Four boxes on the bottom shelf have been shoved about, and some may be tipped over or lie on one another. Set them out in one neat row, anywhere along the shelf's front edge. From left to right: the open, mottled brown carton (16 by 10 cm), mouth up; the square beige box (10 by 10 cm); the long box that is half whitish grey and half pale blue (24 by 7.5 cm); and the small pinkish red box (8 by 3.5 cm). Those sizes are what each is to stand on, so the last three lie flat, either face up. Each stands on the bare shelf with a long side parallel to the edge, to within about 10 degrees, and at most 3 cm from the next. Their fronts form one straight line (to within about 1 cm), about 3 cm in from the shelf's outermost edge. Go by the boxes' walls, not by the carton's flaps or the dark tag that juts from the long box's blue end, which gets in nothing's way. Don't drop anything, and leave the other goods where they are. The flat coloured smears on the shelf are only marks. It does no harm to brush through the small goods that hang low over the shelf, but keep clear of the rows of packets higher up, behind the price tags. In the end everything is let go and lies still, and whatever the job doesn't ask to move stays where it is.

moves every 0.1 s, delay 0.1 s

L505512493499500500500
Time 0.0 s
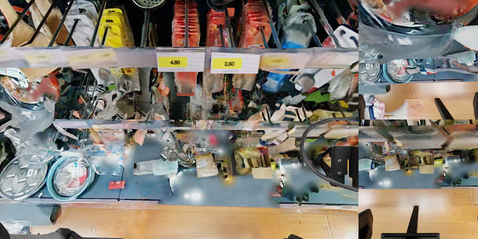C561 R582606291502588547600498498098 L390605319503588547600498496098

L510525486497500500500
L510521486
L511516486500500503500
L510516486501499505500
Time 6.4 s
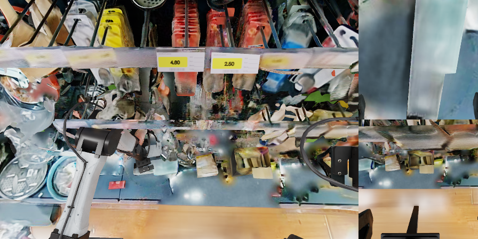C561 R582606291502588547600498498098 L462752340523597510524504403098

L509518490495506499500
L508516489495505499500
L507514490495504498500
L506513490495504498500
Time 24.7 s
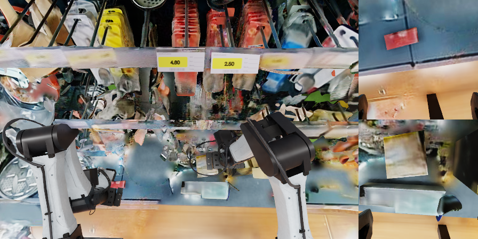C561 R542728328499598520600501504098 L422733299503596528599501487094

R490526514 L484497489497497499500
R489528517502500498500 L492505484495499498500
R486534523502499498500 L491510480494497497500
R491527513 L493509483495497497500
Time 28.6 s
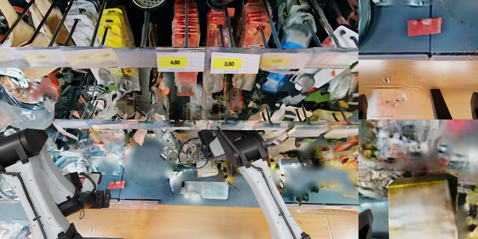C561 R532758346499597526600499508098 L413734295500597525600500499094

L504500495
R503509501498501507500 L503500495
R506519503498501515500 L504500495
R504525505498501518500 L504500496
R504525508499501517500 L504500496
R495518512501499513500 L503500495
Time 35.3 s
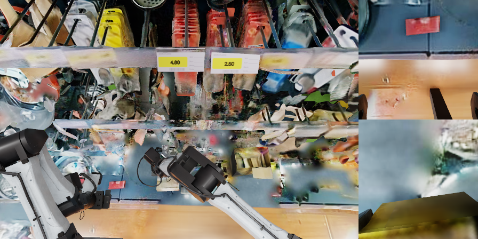C561 R483759327502597525600500494096 L413734294501597525600499498094

R493526492501503500490 L502500497
R503524497501503499490 L501500497
R505517503501503499490 L501500497
R501511508 L501500498
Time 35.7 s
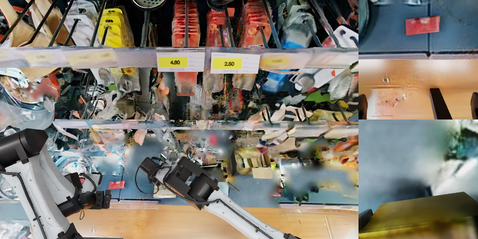C561 R482769321503597524600498493096 L413734294501597525600499498094

R497505510503501501490 L502500498
R497503510 L502500498
R498502509 L501500498
R499502508 L501500497
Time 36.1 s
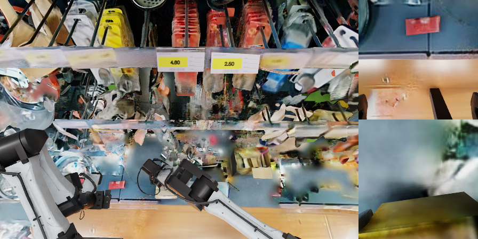C561 R482774322504597524600498492096 L413734294501597525600499498094

R500503508 L501500497
R499501508 L502500498
R498500507 L502500497
R498499506501500501490 L502500498
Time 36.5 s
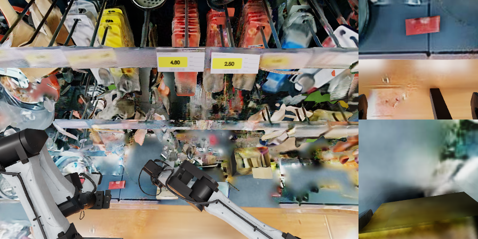C561 R484776321504597523600498492096 L413734294501597525600499498094

R498499505 L501500498
R498499505 L501500498
R499498505 L501500497
R499498504 L501500498
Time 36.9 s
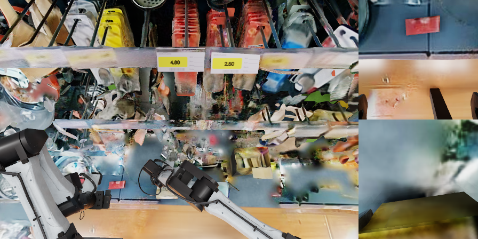C561 R483776322504597524600498492096 L413734294501597525600499498094

R499498504 L502500498
R499498504 L502500498
R499498504 L501500498
R499499504 L501500497
R499499504 L501500498
R499498504 L502500498
R499498504 L502500498
R499499504 L501500498
R499498504 L501500497
R500498504501501500490 L501500497
R500499504501503500490 L502500498
R500499504 L502500498
R500498504 L502500498
R501498503 L501500497
R501498503 L501500498
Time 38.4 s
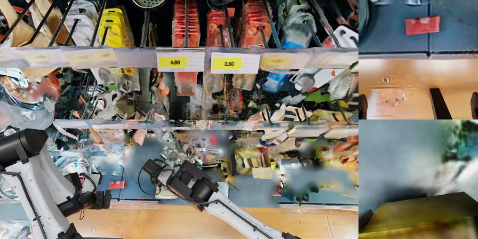C561 R483776322504597524600498490096 L413734294501597525600499498094

R501498503 L501500498
R501498503 L502500498
R501498503 L501500498
R501498503 L501500498
R501499503 L501500497
R500499502 L502500497
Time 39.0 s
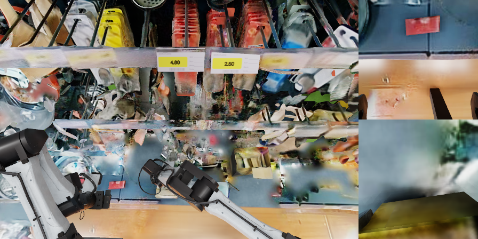C561 R483776322504597524599498489096 L413734294501597525600499498094

L502500498
L502500498
R498499500 L501500498
R498499500 L501500497
R498499500 L501500498
R498499500 L501500498
R498499500 L502500498
R498499500 L501500498
L501500498
R498499500500499501514 L501500498
R498499500 L502500498
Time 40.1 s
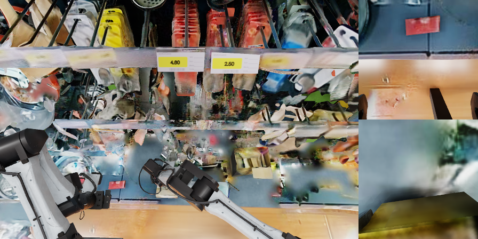C561 R484776323505597524599498489096 L413734294501597525600499498094

L502500498
L501500497
L501500497
L501500498
L502500498
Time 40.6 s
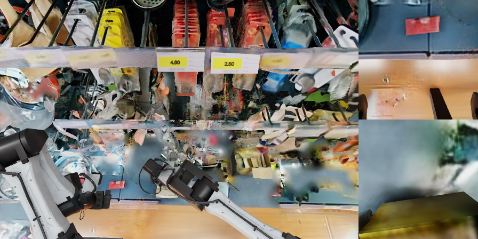C561 R484776323505597524599498489098 L413734294501597525600499498094

L502500498
R499498500 L501500498
R499498500 L501500497
R499498500 L501500497
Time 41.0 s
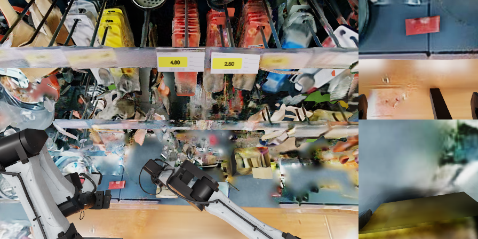C561 R484776323504597525599499489098 L413734294501597525600499498094

R499497500 L501500498
R499497500 L502500497
R499497500 L502500498
R499497500 L502500498
R499497500 L501500498
R499497500 L501500498
R499497500 L501500497
R499497500 L501500498
R497495506503500500500 L501500498499500500482
R495492512506500500500 L502500498499500500482
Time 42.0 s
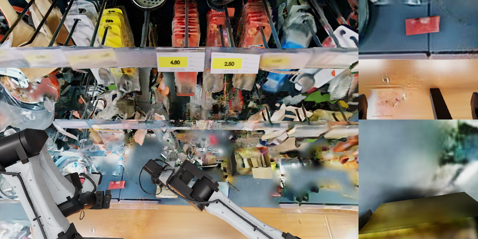C561 R484777323504597525599499489098 L413734294501597525600499498090

R495489518509500499500 L501500498499500500490
R496486523512500498500 L501500497
R495482528515501498500 L501500497
R493479532517501499500 L501500498
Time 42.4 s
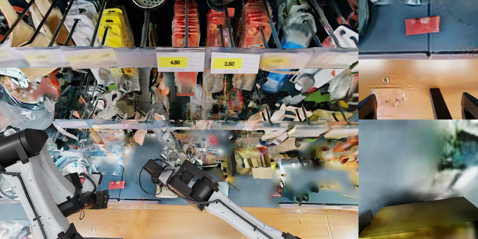C561 R484776325505596529599498490098 L413734294501597525600499498076

R489466531515501501500 L501500497
R485455529513501502500 L501500497
R482452526511501503500 L501500497
R489449521510501504500 L501500497
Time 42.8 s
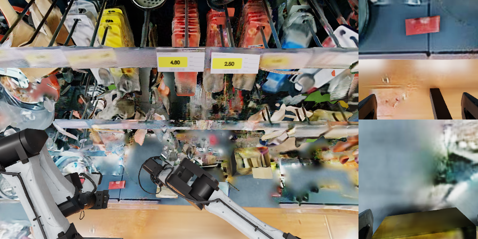C561 R484770329507593537599497490098 L413734294501597525600499498076

R502452512507501503500 L501500497
R513460505505501502500 L501500498
R520470503504501502500 L501503501499495500500
R525477502505500503500 L502505504499490500500
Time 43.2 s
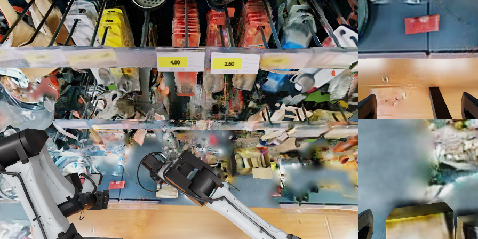C561 R487757329507592539599497490098 L414734294501597525600499498076

R530482499504500503500 L501508506500485500500
R517486503504500504500 L498506508501487501500
R513486505504499505500 L496505510502485501500
R513484505505499506500 L495505513502483502500
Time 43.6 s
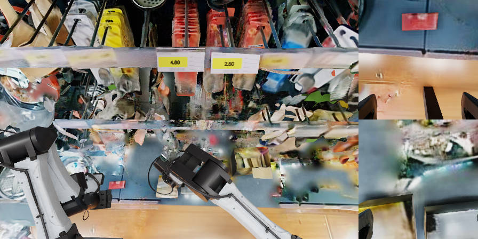C561 R500753325509592537599495489098 L416736294501597523600498507076

R523483499504498505500 L496507514502481502500
R516486503504499505500 L496505511502484502500
R515488503503499506500 L496505510501483502500
R516487503504498506500 L495505510501482502500
